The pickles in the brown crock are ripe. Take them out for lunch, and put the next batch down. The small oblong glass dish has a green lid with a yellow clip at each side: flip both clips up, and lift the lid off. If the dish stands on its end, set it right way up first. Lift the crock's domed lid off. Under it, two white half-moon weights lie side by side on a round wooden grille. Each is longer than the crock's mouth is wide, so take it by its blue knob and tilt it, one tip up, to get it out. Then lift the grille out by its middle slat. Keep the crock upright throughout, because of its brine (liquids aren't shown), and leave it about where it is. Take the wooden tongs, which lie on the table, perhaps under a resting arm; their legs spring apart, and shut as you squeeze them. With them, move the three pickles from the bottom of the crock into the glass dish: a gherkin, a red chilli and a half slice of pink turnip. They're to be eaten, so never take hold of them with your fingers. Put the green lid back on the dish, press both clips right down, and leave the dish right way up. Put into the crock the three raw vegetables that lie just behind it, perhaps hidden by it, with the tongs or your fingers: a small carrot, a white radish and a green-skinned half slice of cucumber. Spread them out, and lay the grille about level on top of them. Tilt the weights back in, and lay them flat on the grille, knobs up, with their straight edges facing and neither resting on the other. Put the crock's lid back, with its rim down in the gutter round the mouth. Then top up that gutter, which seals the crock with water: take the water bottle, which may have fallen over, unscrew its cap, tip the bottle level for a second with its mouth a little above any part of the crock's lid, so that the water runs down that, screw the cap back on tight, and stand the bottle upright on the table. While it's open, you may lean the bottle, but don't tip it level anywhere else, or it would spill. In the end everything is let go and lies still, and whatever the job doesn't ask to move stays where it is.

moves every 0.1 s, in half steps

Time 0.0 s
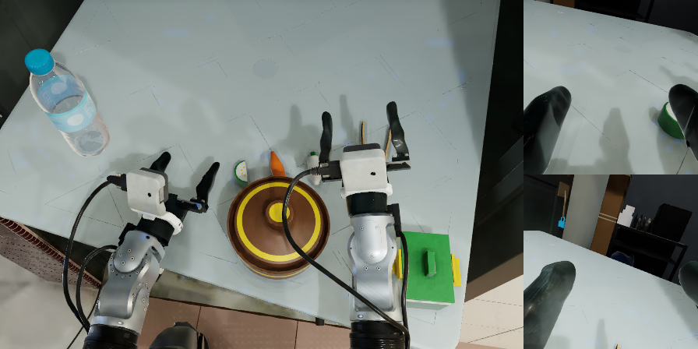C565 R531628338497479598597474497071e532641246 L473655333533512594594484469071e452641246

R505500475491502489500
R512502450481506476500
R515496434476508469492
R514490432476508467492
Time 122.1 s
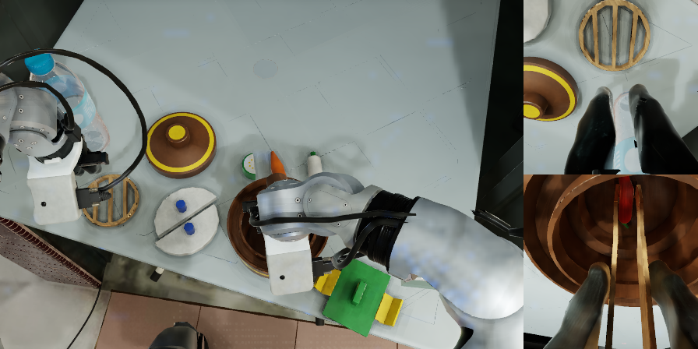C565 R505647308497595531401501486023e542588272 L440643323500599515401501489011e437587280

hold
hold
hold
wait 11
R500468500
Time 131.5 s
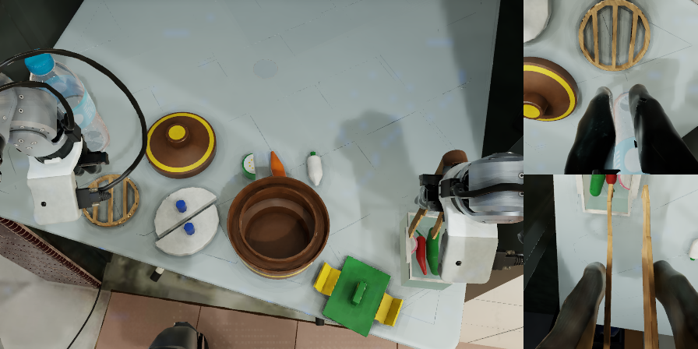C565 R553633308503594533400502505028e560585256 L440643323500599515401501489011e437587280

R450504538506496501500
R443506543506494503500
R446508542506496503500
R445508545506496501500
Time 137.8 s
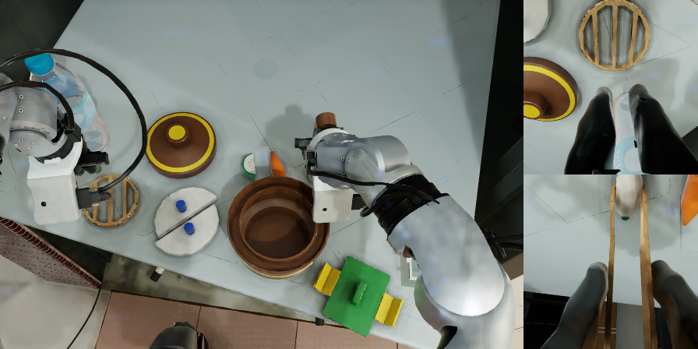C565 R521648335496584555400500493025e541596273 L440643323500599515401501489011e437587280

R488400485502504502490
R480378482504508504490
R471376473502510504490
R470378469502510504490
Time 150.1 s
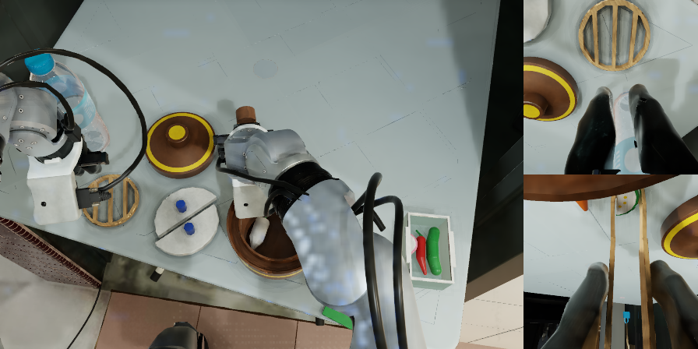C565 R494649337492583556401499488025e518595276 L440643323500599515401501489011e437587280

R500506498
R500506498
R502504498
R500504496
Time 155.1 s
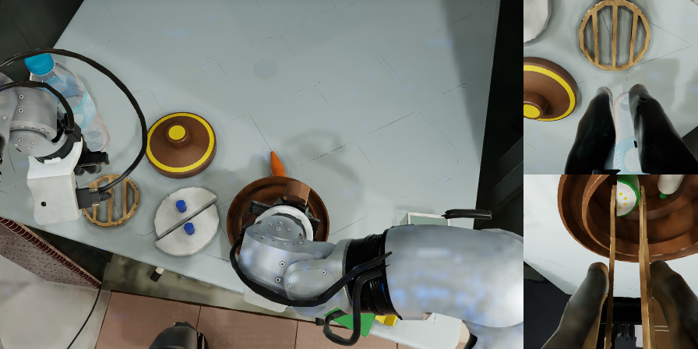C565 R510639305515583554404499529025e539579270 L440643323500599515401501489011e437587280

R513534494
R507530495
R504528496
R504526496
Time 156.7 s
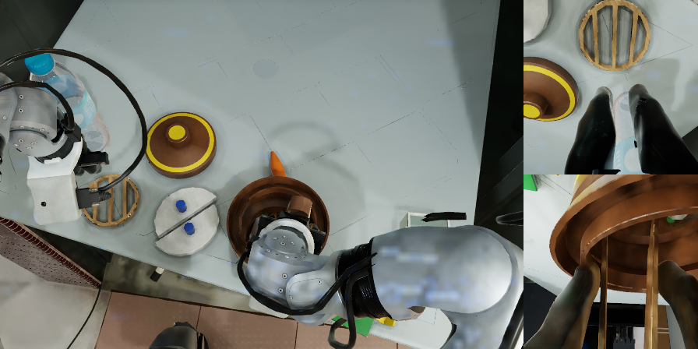C565 R511648305515583554404499528037e539584272 L440643323500599515401501489011e437587280

R506504499498500500489
R504502498498500500489
R504502498500500500493
hold
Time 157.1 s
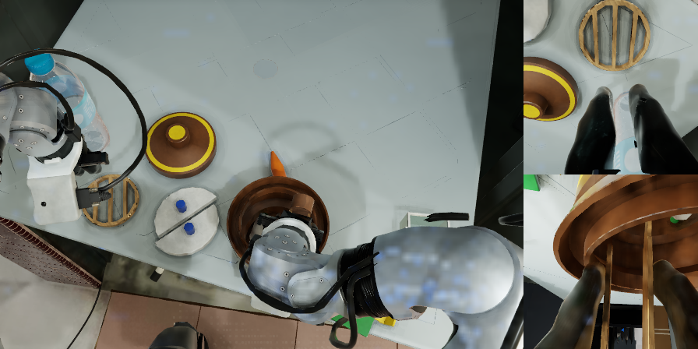C565 R511648306515583554404499528029e539584272 L440643323500599515401501489011e437587280

hold
hold
hold
R500474498
R497446494
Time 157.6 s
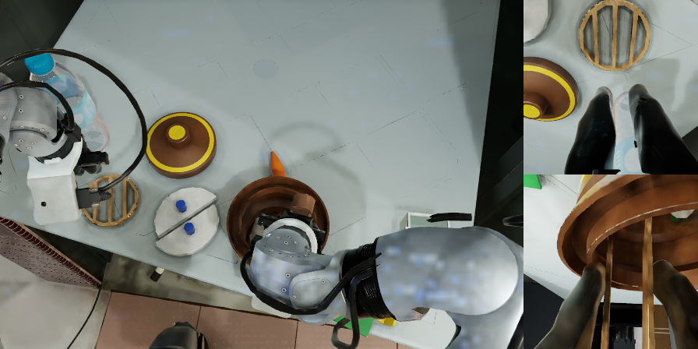C565 R512646305515582554404499528029e539583271 L440643323500599515401501489011e437587280

R482410498
R466392502
R470384503496494500500
R480386502494490503500
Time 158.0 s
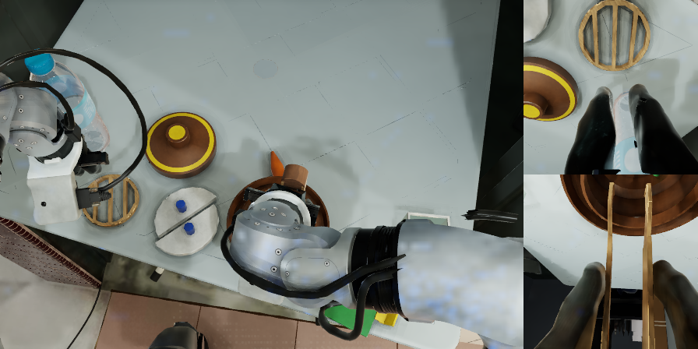C565 R508627306515582555404500527029e540573267 L440643323500599515401501489011e437587280

R490414515492476503500
R490440531490462501500
R494466557492460501500
R496478573494464501500
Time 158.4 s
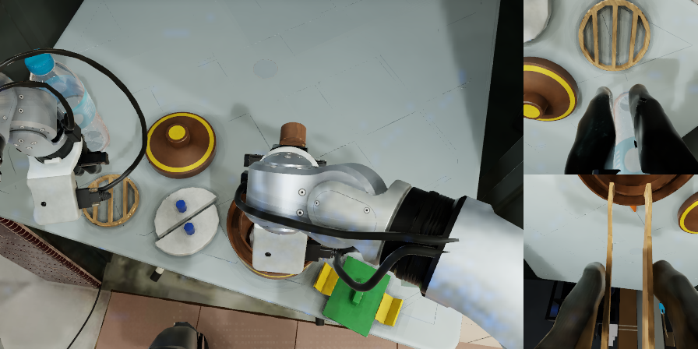C565 R507618313504585552400500507029e541570265 L440643323500599515401501489011e437587280

R499486583498470502500
R501506580498468502500
R506520574498470502500
R507524562498474500500
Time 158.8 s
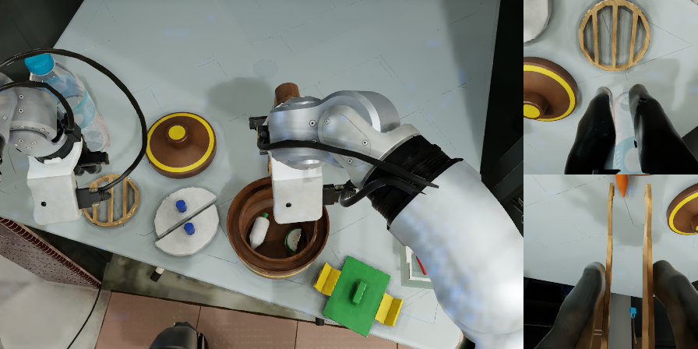C565 R506621326493587549401499487029e536575270 L440643323500599515401501489011e437587280

R509526539500482500500
R508528521500488500500
R507528509502490500500
R503522508502492500500
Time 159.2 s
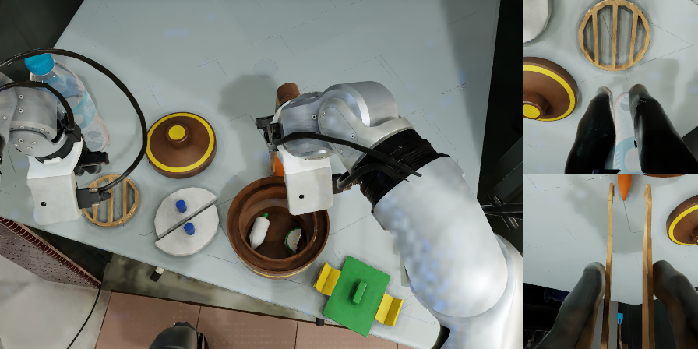C565 R507628329489588547402499478029e534579272 L440643323500599515401501489011e437587280

R499518506502494502500
R499514506502496500500
R497510506502496502500
R498508504502496500500
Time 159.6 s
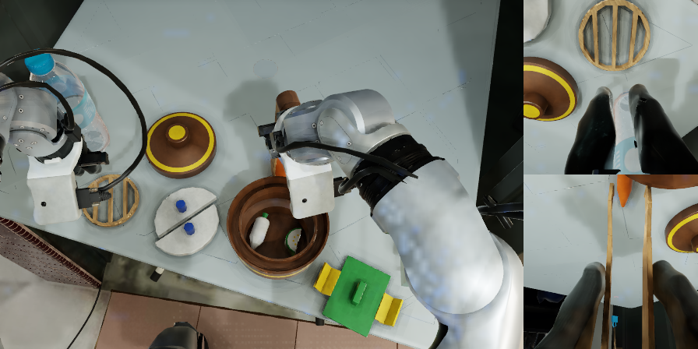C565 R507632329487588546403499475029e534581273 L440643323500599515401501489011e437587280

R498508504502496500500
R496510504502496500500
R496504504
R498498504
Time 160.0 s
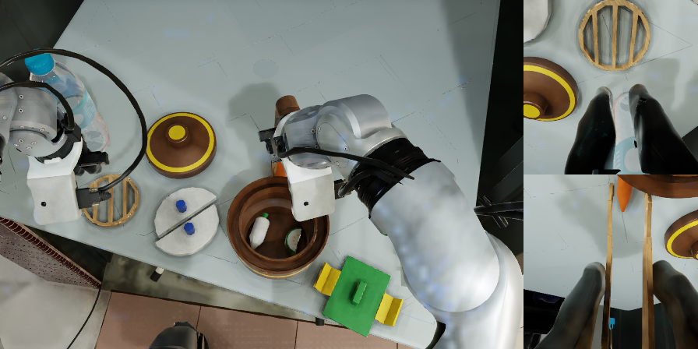C565 R507634329487588546404500473029e534582273 L440643323500599515401501489011e437587280

R498494504
R498494504
R498494504
R498494504
R498494504
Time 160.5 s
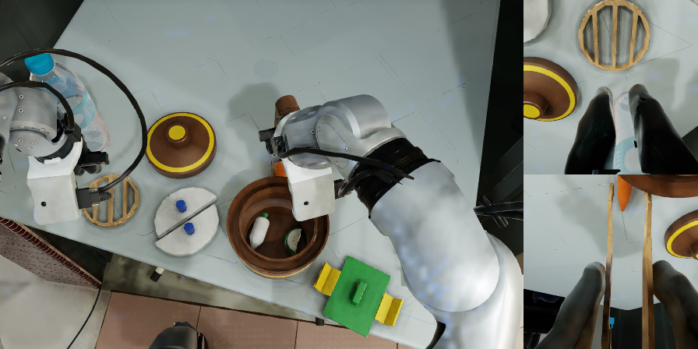C565 R507634329486588546404499473029e534582273 L440643323500599515401501489011e437587280

R498494502
R498494502
R498496500
hold
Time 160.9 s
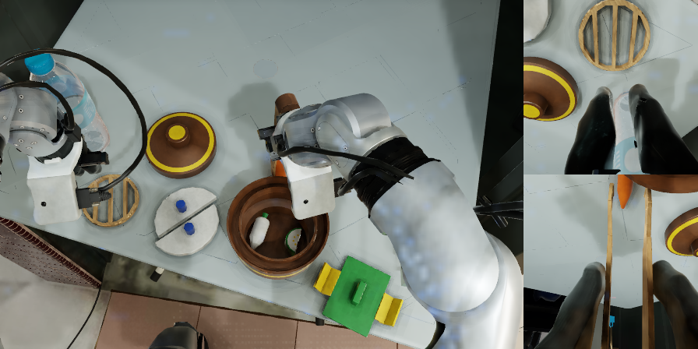C565 R507633330486588546404500473029e534582273 L440643323500599515401501489011e437587280

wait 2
R497520510508500501500
R496538521516502502500
R498534518514502500500
R500530516512502501500
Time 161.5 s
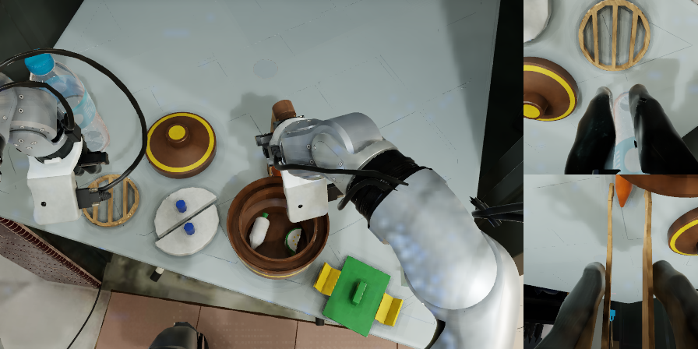C565 R506638332485584552404500473029e535586274 L440643323500599515401501489011e437587280

R500532514508502499500
R499536510508502499500
R499530506
R502524504
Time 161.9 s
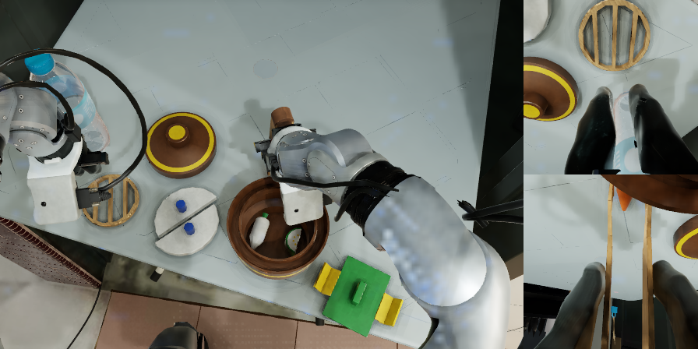C565 R506644334486582556403501475029e535589274 L440643323500599515401501489011e437587280

R502522502
R500522500
R500520500
R500518500
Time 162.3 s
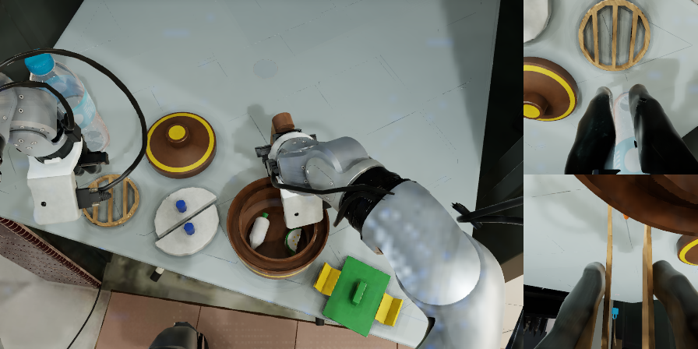C565 R506647334487582556403501475029e535591275 L440643323500599515401501489011e437587280

R500516500
R500514500
R500510500500500500472
R500508500500500500472
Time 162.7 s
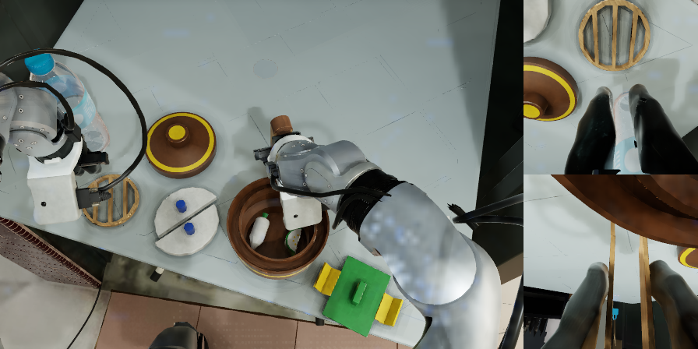C565 R506648334487582556403501475025e535592275 L440643323500599515401501489011e437587280

R502506500498500500476
R502506498498500500476
R500506498498498500476
R500506496
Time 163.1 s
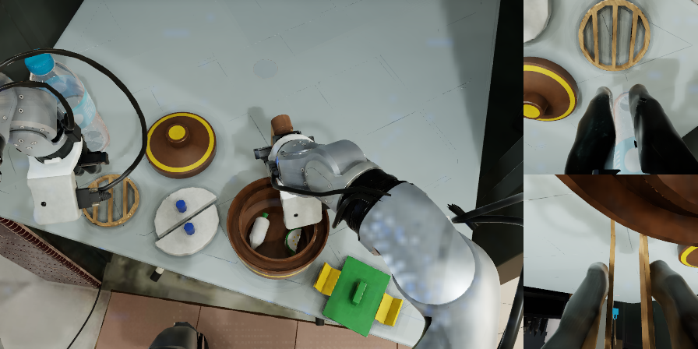C565 R506648334486582556403501475025e535592275 L440643323500599515401501489011e437587280

R502506498
R502506496
R502506496
R500504496
R500504498
R500504498
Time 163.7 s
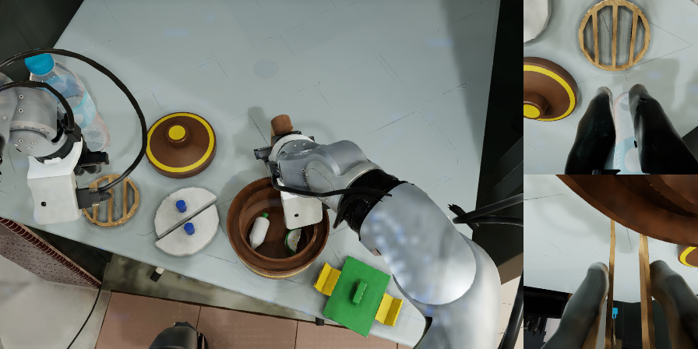C565 R506648334486581556403501474025e535592275 L440643323500599515401501489011e437587280

R500504498
R500504498
R500504498
R507472495502502496490
R515440494503502494490
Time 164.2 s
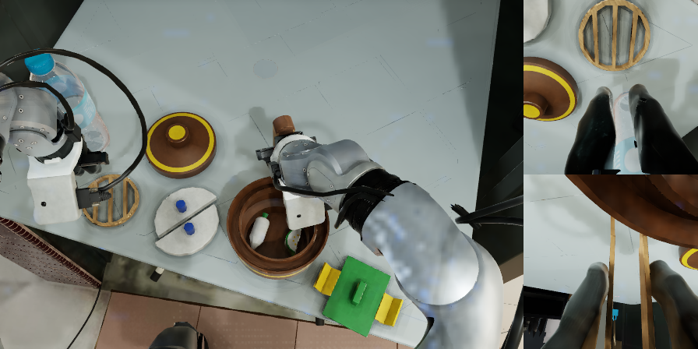C565 R508647333488582556403503475025e536591274 L440643323500599515401501489011e437587280

R540412493513502488490
R558400495522504485490
R571402488526504481490
R569404484528502479490
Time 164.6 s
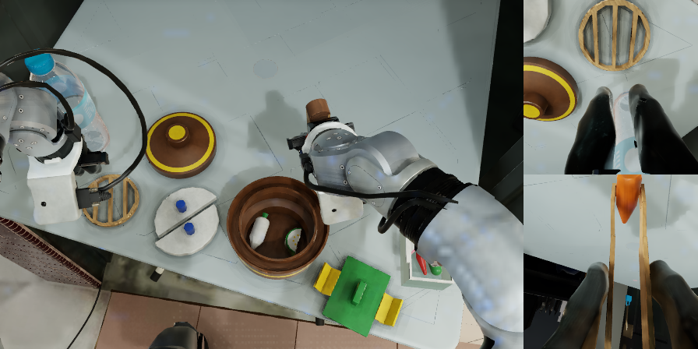C565 R520631331498577564403515479025e545582268 L440643323500599515401501489011e437587280

R571410474530504478490
R572418462532508478490
R544446445527514487490
R516468432522516496490
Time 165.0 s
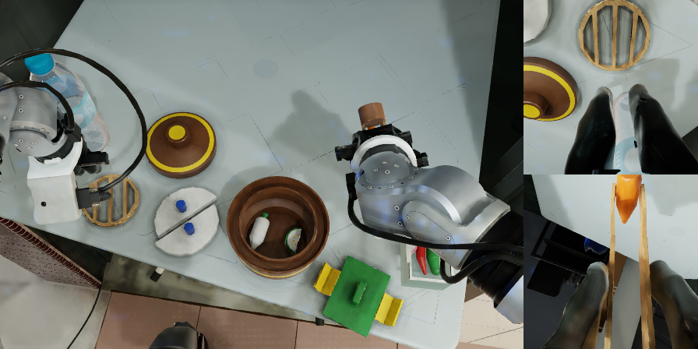C565 R534620323513566574405529491025e555577258 L440643323500599515401501489011e437587280

R500482430516518502490
R476484434509522511490e516510484
R452486437504524518490e499506506
R454488453500520518490
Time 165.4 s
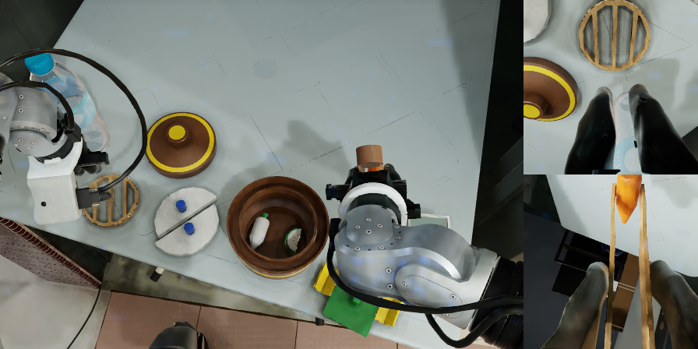C565 R530620311520565574403525504025e558578255 L440643323500599515401501489011e437587280

R444488468496522521490
R433492478491526523490
R446492486492518521490
R457490493492520521490
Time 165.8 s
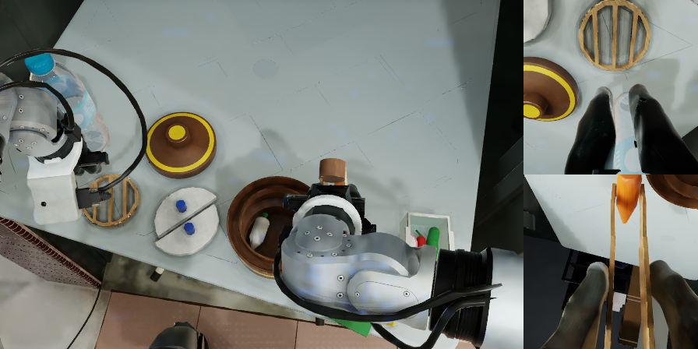C565 R520621306521571567402516513025e552577261 L440643323500599515401501489011e437587280

R456490501492520519490e458476521
R446492502490518519490e448470524
R470494501496516515490
R478498501493514513490
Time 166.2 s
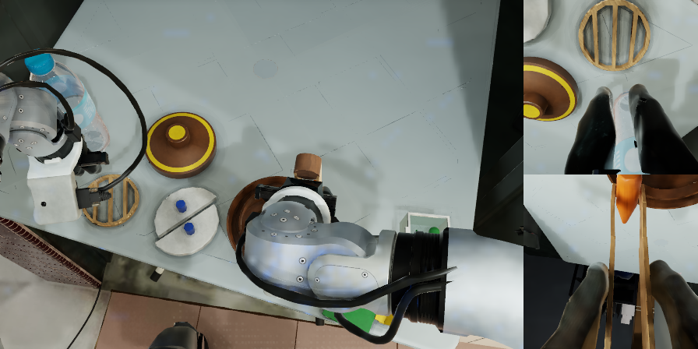C565 R513621306520577561402509520025e545574265 L440643323500599515401501489011e437587280

R476496503495512513490
R472492503497510510490e470478503
R476490505499510510490e474474499
R482494504497510508490
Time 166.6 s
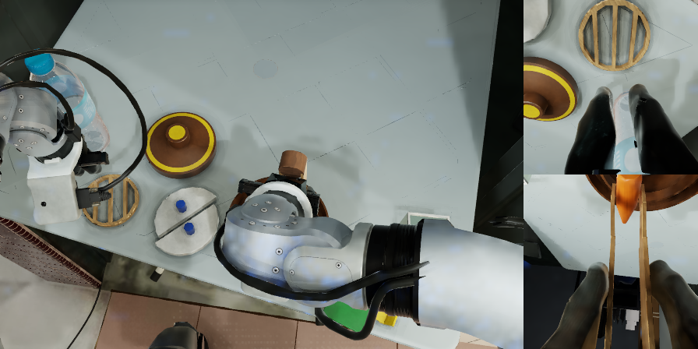C565 R509620306519579558403506524025e541571266 L440643323500599515401501489011e437587280

R486500502497510508490
R482494504499508508490
R480492504499508510490
R484492504499506508490e483482496
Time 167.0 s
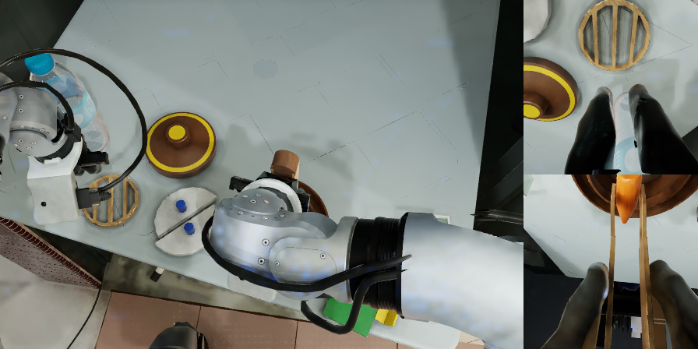C565 R506621306518582555404503527025e539571267 L440643323500599515401501489011e437587280

R490492503501504506490e487482493
R498494504
R500496504
R498492504
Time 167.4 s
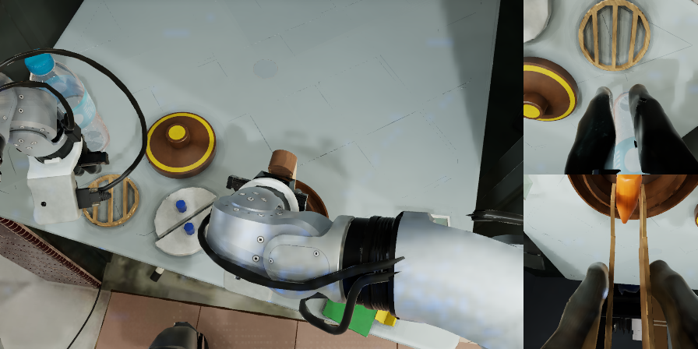C565 R506621305518582554404503528025e537569266 L440643323500599515401501489011e437587280

R498492504
R498492504
R498494502
hold
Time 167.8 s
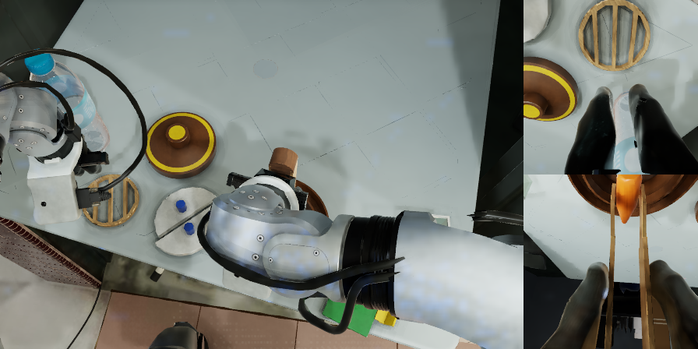C565 R505620306518582555404502529025e537569266 L440643323500599515401501489011e437587280

hold
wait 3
R498528498
R497556494
R499578494
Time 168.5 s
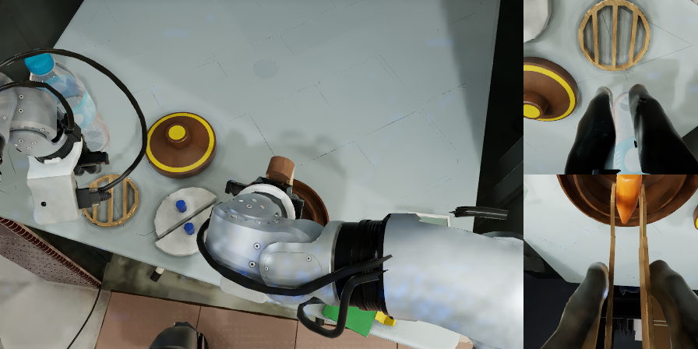C565 R505626305517582554404501529025e536572268 L440643323500599515401501489011e437587280

R502580498
R502558502
R504550504
R502546502
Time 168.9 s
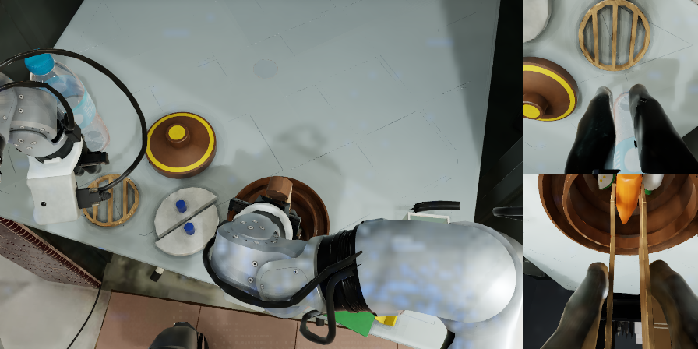C565 R505637305518582554405501530025e534577271 L440643323500599515401501489011e437587280

R502548500
R502534500
R502528502
R502526500
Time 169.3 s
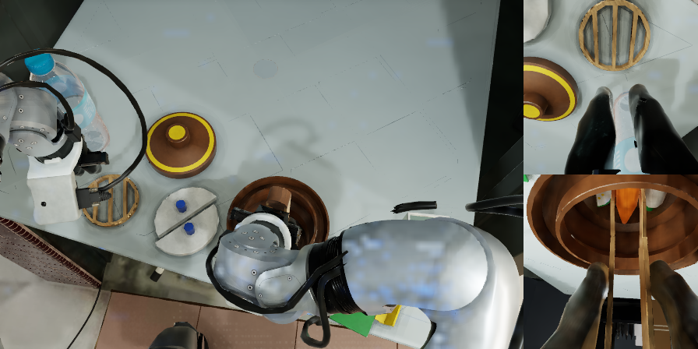C565 R505643305518582555404501530025e533581273 L440643323500599515401501489011e437587280

R502524500
R502522498
R505528493
R504520496
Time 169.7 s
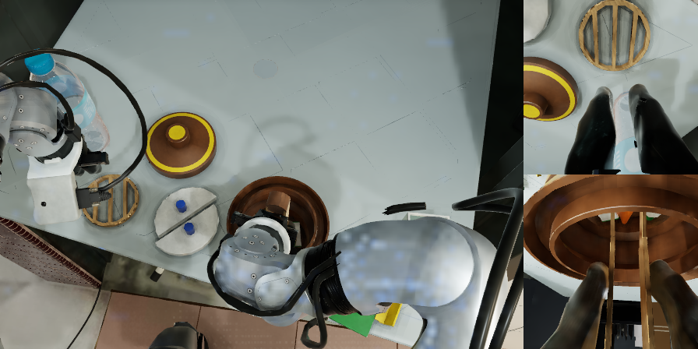C565 R505646305517582555404501530025e532583274 L440643323500599515401501489011e437587280

R502514500
R500512498
R500510498
R500508496
